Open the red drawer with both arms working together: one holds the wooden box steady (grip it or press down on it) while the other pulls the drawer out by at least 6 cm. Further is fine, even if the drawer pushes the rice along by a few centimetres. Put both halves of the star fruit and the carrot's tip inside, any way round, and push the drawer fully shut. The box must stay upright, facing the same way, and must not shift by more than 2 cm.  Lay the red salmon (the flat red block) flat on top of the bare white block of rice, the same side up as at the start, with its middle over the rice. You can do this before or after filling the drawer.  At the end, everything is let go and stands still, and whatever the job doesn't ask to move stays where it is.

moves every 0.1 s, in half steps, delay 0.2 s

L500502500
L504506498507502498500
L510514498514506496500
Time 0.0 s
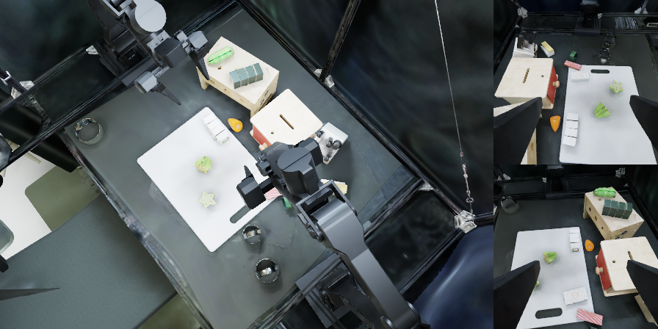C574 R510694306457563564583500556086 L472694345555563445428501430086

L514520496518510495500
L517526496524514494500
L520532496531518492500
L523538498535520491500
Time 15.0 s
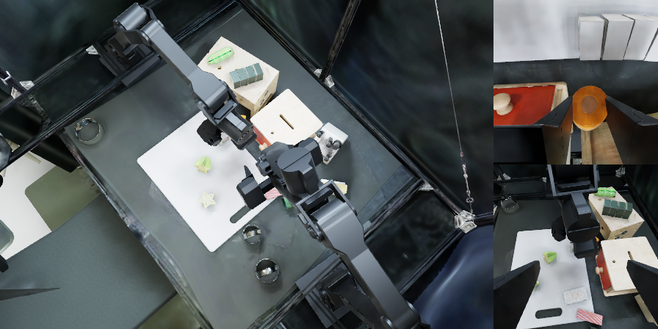C574 R510694306457563564583500556086 L493750346524595519438500578025

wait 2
L495500485
L475500449496500499500
L448500401493500496500
L415502367488500495500
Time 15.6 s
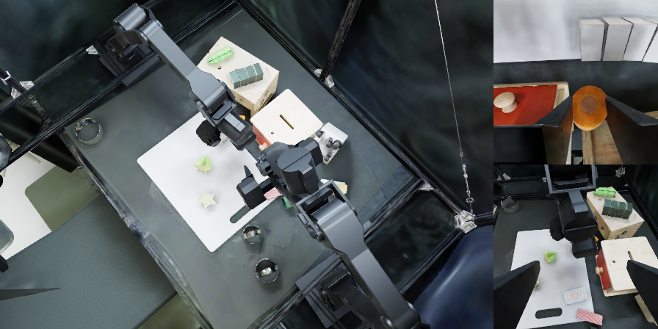C574 R510694306457563564583500556086 L492749344525595518438501578025

L390504353487500497500
L374504358486500495500
L371506380487500497500
L388506410490502499500
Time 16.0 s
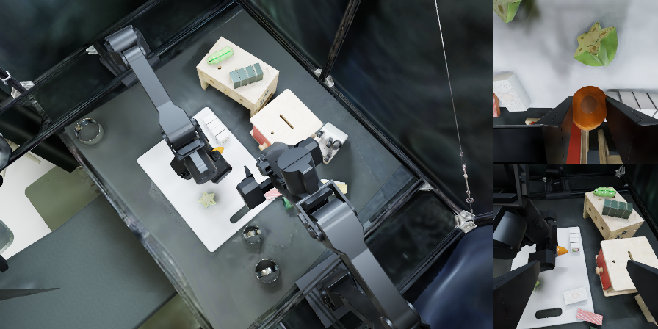C574 R510694306457563564583500556086 L475750318528595511438509578025

L428502445493500499500
L470502479
L494500495
hold
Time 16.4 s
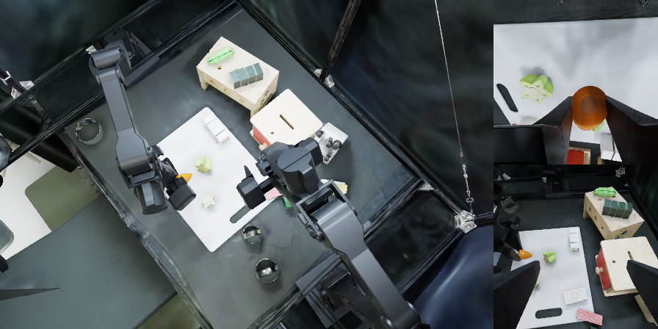C574 R510694306457563564583500556086 L455751303530595505438515577025

hold
hold
hold
L498512499
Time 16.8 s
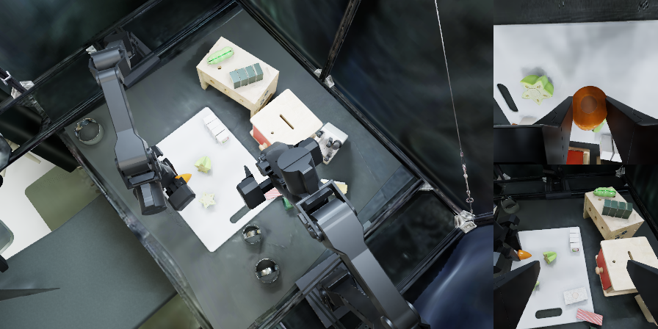C574 R510694306457563564583500556086 L456751302530595506438515577025

L500522497
L497530497
L498528496
L498528496
L500530497
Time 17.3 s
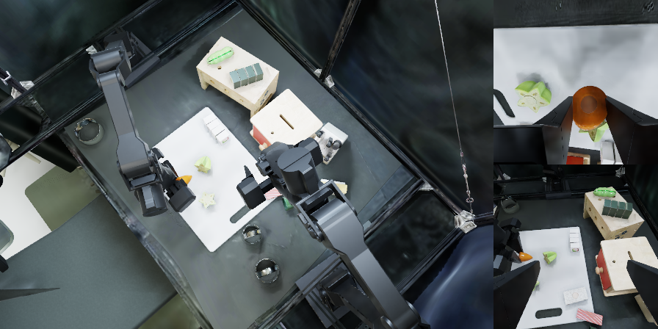C574 R510694306457563564583500556086 L455755302530595506438515577025

L498528499
L498528499
L498524496
L498522496502500501500
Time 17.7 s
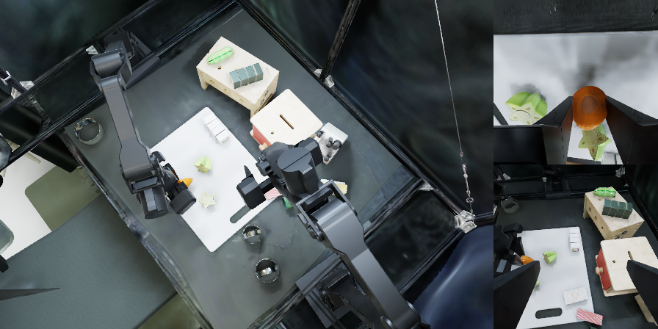C574 R510694306457563564583500556086 L455760301530595506438515577025

L500514497
L500512497
L498506499499500502523
L500502500499500502523
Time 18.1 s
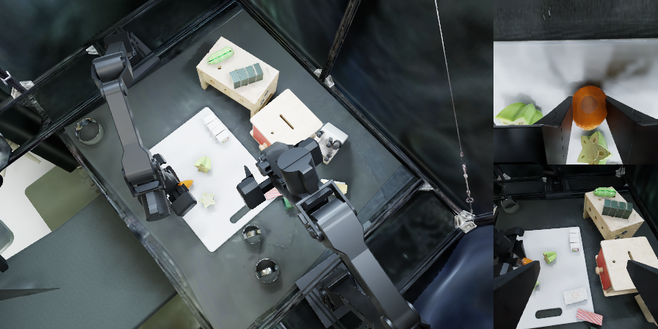C574 R510694306457563564583500556086 L455764301529595506438514577025

L499502502500500500514
hold
hold
hold
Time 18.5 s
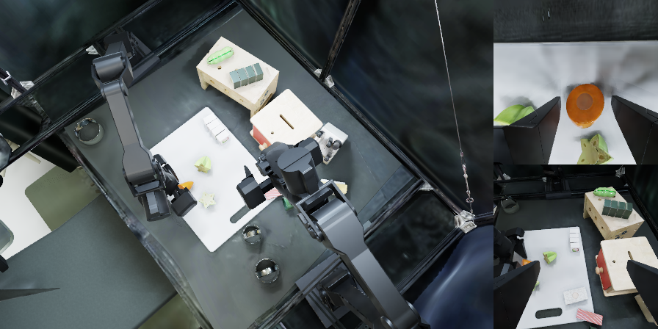C574 R510694306457563564583500556086 L455765301529595506438514577048

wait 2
L494478500
L486454498
L490436505499498502500
L500432516499496502500
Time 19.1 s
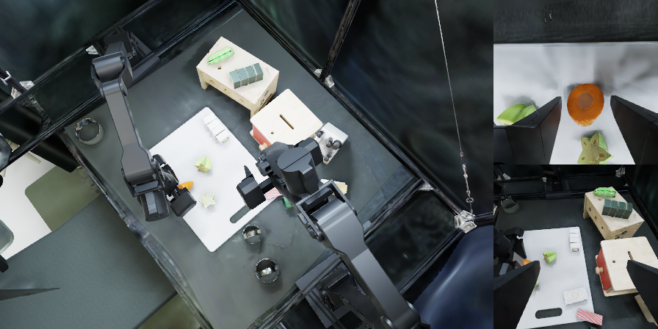C574 R510694306457563564583500556086 L454763301529595506438514577048

L530432539495490503538
L551432558492486503538
L563434568489482504525
L561434570490482505500
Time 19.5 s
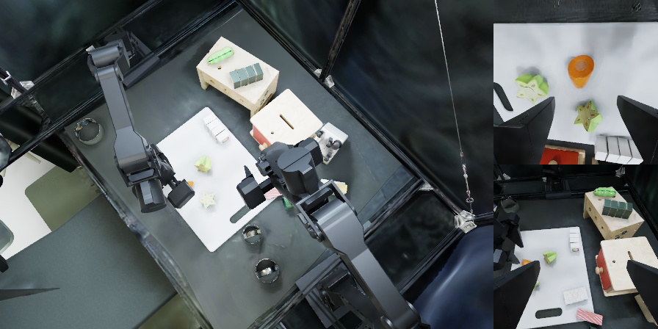C574 R510694306457563564583500556086 L456749305528596505434515574071

L556434567490484505500
L558434567492484503500
L549444556492486503500
L541452544493490502500
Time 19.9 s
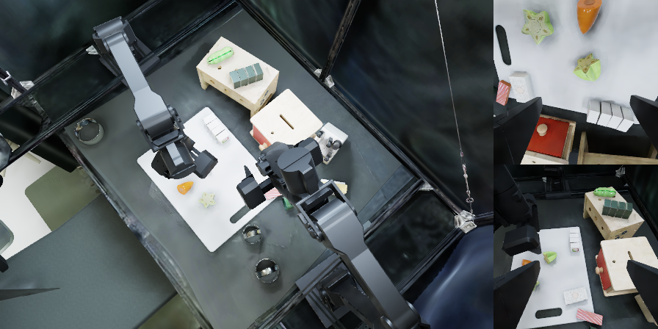C574 R510694306457563564583500556086 L469735319524597502425517564086

L521476524496496502500
L509492508
hold
hold
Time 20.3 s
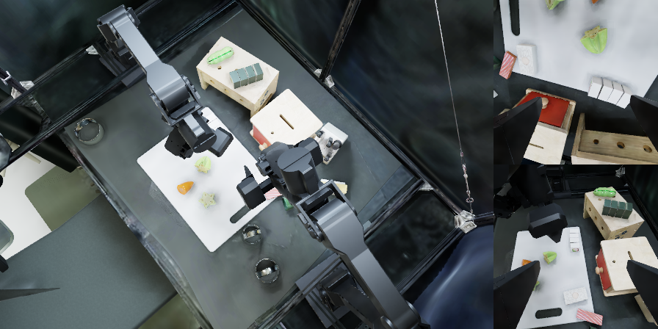C574 R510694306457563564583500556086 L476727326523597499421519559086

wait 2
L510502501497494500500
L539508505489476504500
L576514511476454506500
L613518522465436507500
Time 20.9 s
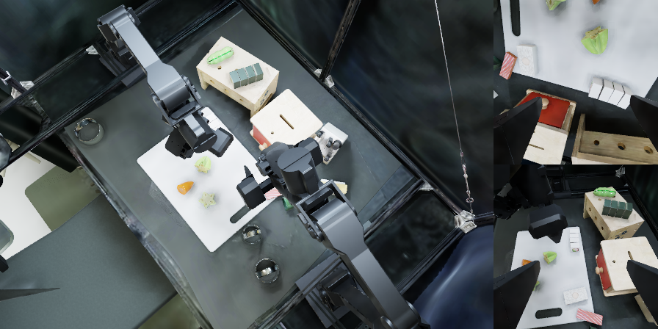C574 R510694306457563564583500556086 L477728326522597499420519556086

L641520539457424507500
L658518559449416506500
L667514582448412505500
L664512598448416505500
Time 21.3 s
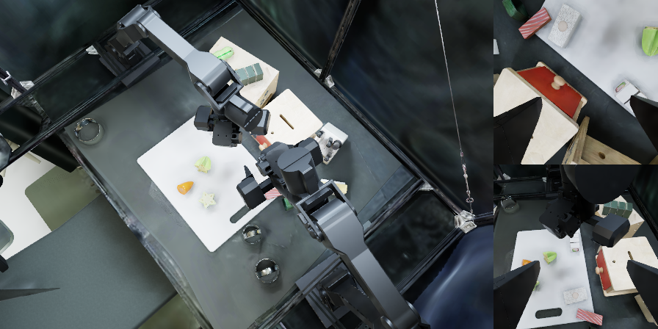C574 R510694306457563564583500556086 L502732333522596485403523509086

L646508606451424505500
L622506604458436503500
L589500586467452501500
L552500553480472501500
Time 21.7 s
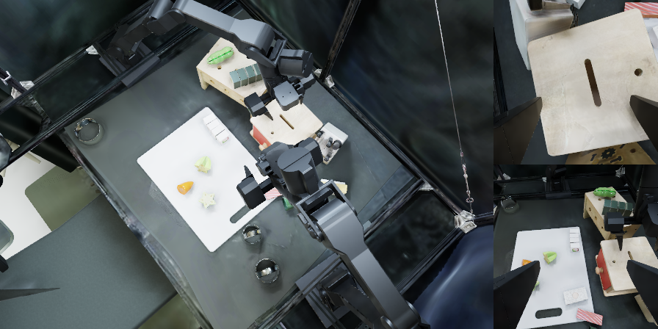C574 R510694306457563564583500556086 L533735353533589469416513448086

L520498523492490501500
L503500503
hold
hold
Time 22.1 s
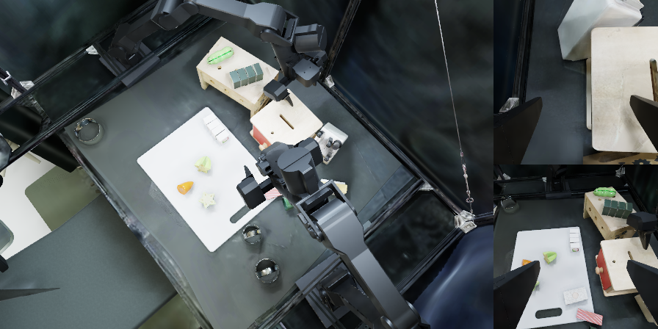C574 R510694306457563564583500556086 L543735363538585465427505432086

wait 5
R499502502500500497500
R499506504501496493500
R496510510502492486500
R497516519501490477500
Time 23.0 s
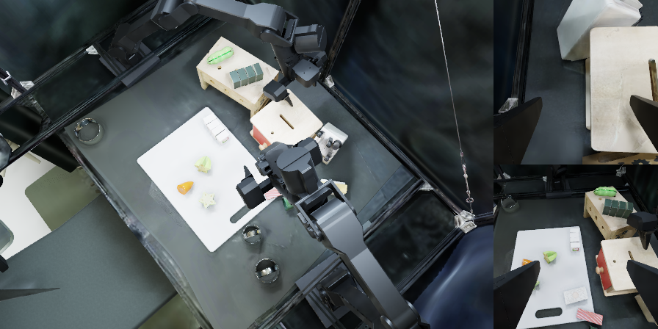C574 R510694306457564564583499556086 L543735363538585465426505432086

R494524522502486470500
R495528524502482464500
R495536527500478460500
R495540530500474455500
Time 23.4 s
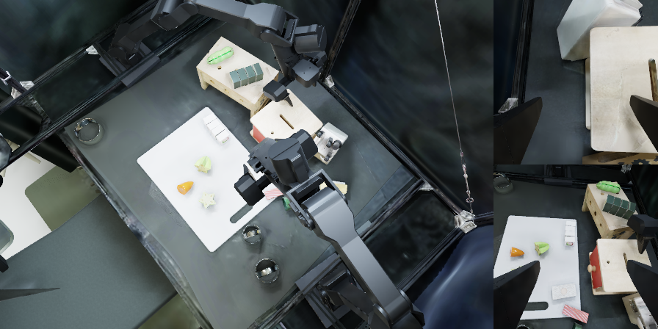C574 R509698310463570561576485563086 L542735363538585465426505432086

R494546532498470451500
R492550533497466449500
R494554532495462448500
R496556531494458447500
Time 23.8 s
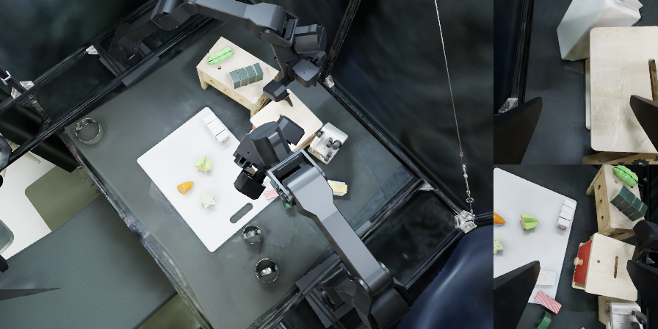C574 R508706316475581554554466577086 L542735363538585465426505432086

R496558531491456447500
R498558530489456448500
R499560526488454450500
R500560524485454453500
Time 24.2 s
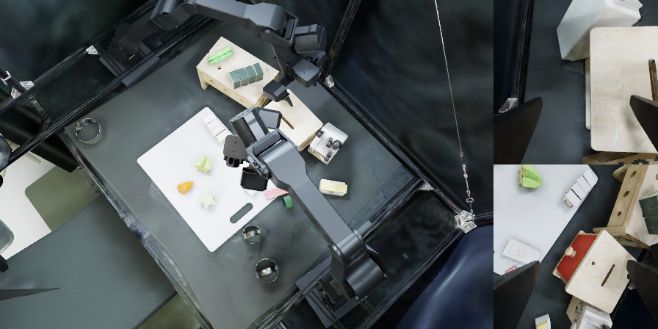C574 R507718322491590543515458590086 L542735363538585465426505432086

R500560521483454456500
R501556517483456459500
R502554515483458461500
R502548513482460466500
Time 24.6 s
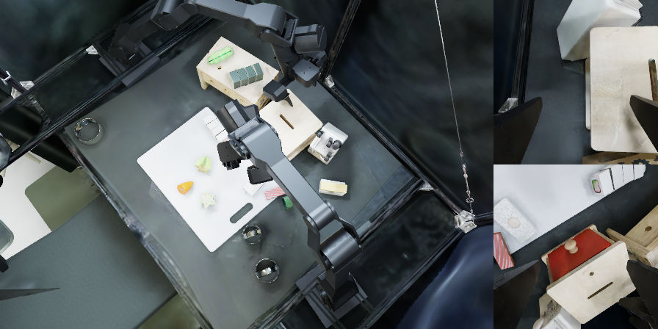C574 R507730326508594533473470592086 L542735363538585465426505432086

R502544510482464471500
R503536508486470477500
R503530508487476481500
R502522504491482486500
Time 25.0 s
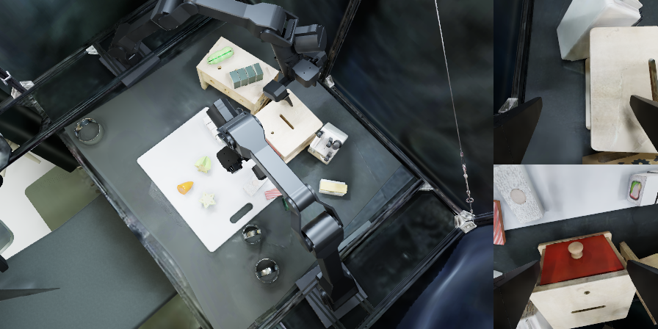C574 R507739329520595524445490583086 L542735363538585465426505432086

R500512503495490490500
R499504502498496496500
hold
hold
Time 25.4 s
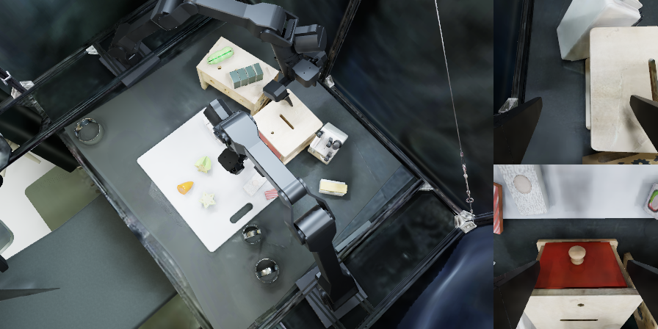C574 R508743329526594521436500577086 L542735363538585465426505432086

hold
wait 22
R507510501500500500466 L497502495500500500460
R513520503500498500466 L492504488502500501460
R513526506500498500481 L489508482502500501460
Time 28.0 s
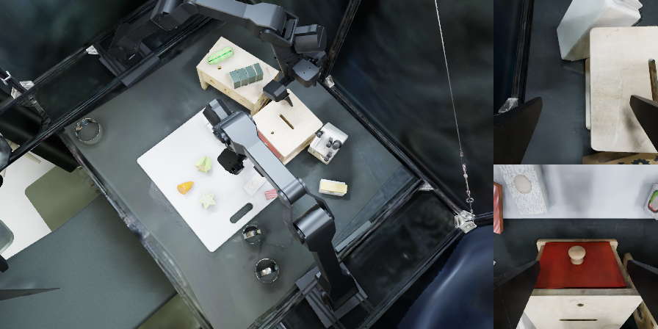C574 R508743329526594521436500577079 L542735363538585465426505433079

R512524505 L489510485502500501472
R510524506 L489514485500500503493
R510526506 L491514486
R509526508 L491516486
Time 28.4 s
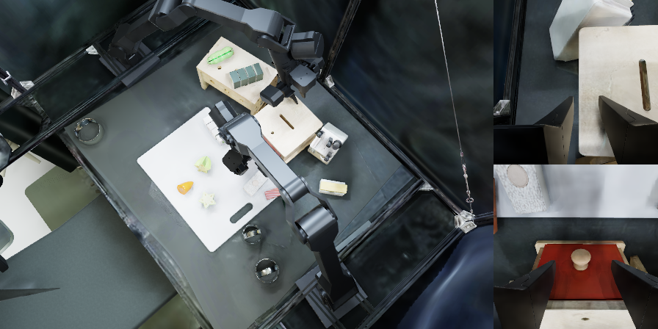C574 R510748330526594521435501576053 L540737360537586465426505433023

R508528507 L492518488
R505524507 L497516492502500501500
R506522505 L500514497
R505516504 L500510500
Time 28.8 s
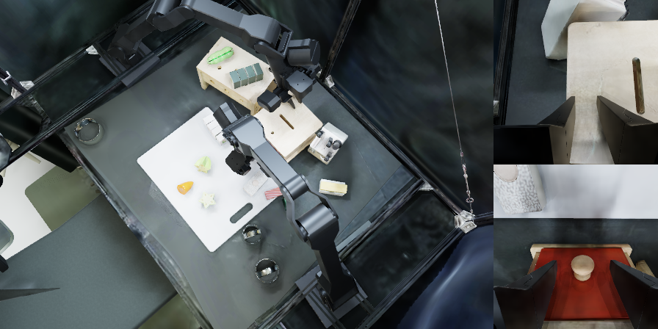C574 R512753331526594521435500576052 L539739357537586465426505433021

R502512504 L498514499
R502506501500500500460 L498512499
R502502501501500498460 L498510499
R500502500500500500462 L498510499
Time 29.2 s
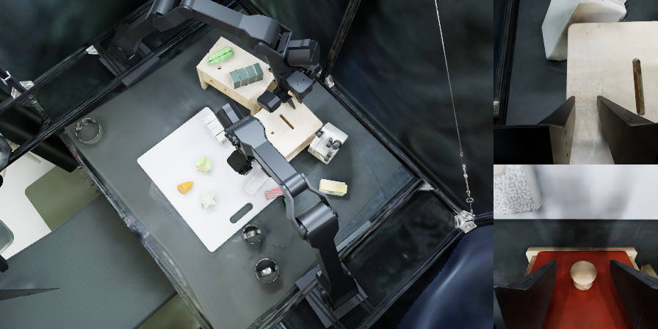C574 R513756332526594521435500576045 L539739357538586465426505433021

R499500502500500500480 L498510499
R499500502502500501481 L498510499
R499498502502500501481 L498510499
R499498502500500500482 L498510499
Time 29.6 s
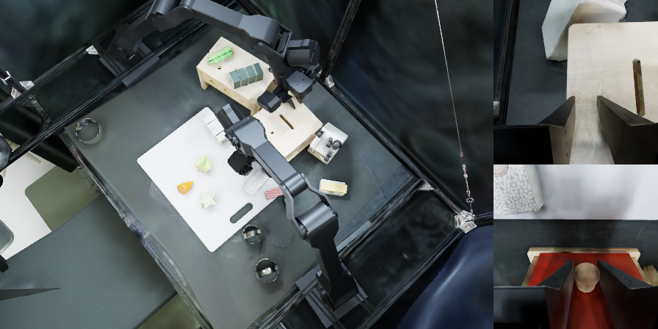C574 R513757332526594521435501576020 L539739357538586465426505433021

R493500496 L498512499
R485500490 L498510499
R479500484 L498510499
R476500482 L498510499
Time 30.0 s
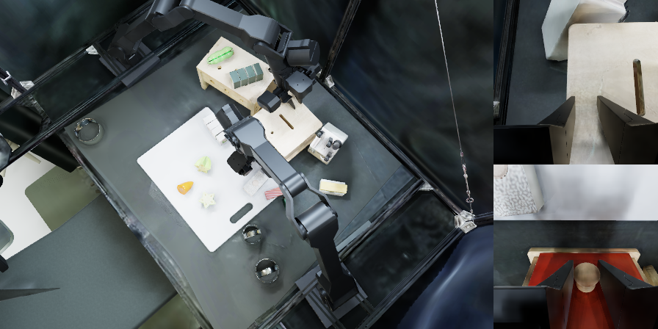C574 R513757331526594521436501576020 L539739357538586465426505433021

R477500480 L498510499
R476500482 L498510499
R477500480 L498510499
R477500480 L498510499
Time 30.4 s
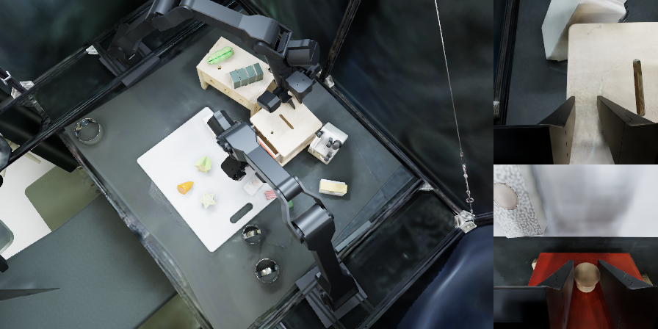C574 R509757328527594521436501577020 L539739357538586465426505433021

R477500480 L498510499
R477500480 L498510499
R476500482 L498510499
R476498482 L498510499
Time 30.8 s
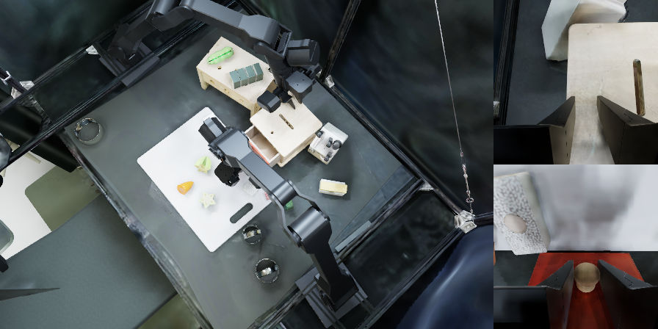C574 R504757324527594521436501576020 L539739357538586465426505433021

R477500480 L498510499
R477498480500498503490 L498510499
R479500482 L498510499
R480500483 L498510499
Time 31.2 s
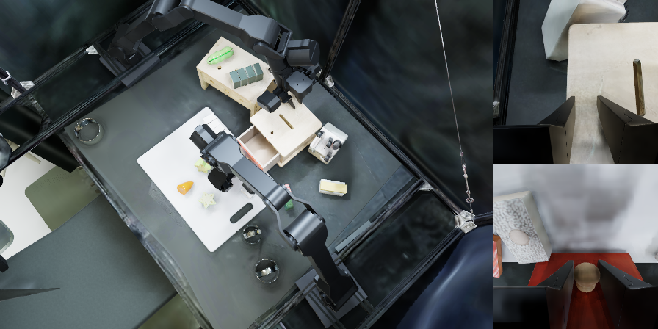C574 R500757320527594521435501576020 L539739357538586465426505433021

R482500484 L498510499
R483500486 L498510499
R491500492500500500524 L498510499
R497500497500500500524 L498510499
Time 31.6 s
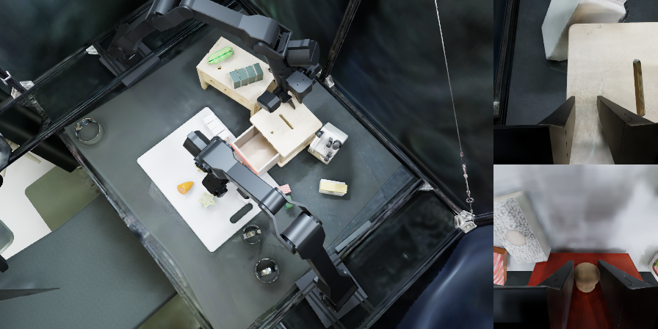C574 R496757317526594522435500576020 L539739357538586465426505433021

R500500500500500500522 L498510499
L498510499
L498510499
L498510499
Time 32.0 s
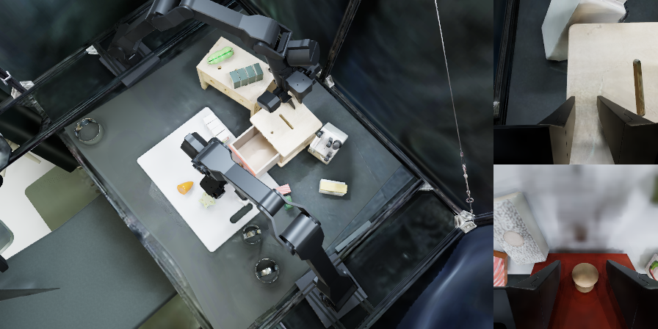C574 R495757317525594522435500576043 L539739357538586465426505433021

L498510499
L498512499
R495490496 L498510499
R492482493 L498510499
R492480493 L498510499
R494482495 L498510499
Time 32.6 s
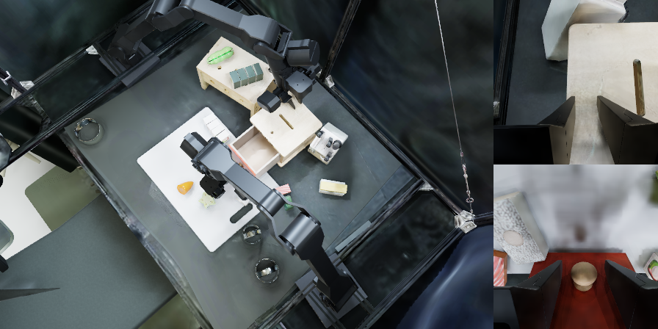C574 R495756317525594522435500576042 L539739357538586465426505433021

R493482496 L498510499
R494482495 L498510499
R495488496 L498512499
R497490497500500500530 L498510499
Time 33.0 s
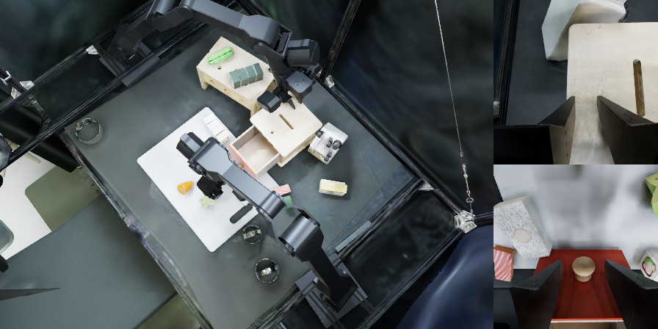C574 R494752315526594522435500576042 L539739357538586465426505433021

R497490497500500500530 L498510499
R495490496500500500517 L498510499
R495490496 L498510499
R496490499 L498510499
